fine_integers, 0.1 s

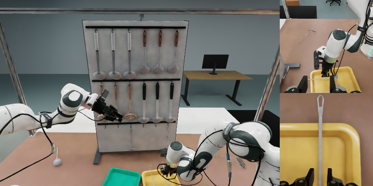R 421 -200 77, 25 2 -97, 16 -99 2, 25. L 405 126 559, 1 -84 -54, -100 -1 0, 37. Camera -394 -2 1057, 92 1 -38, 2 -100 0
42132,-20024,7696,-31060,-2488,-3986,2453,40512,12598,55883,16260,-16086,8870,3725

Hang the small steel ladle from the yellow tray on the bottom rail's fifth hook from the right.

42371,-19551,4605,-30790,-2422,-4246,2498,40666,12596,55868,16288,-16099,8885,3764
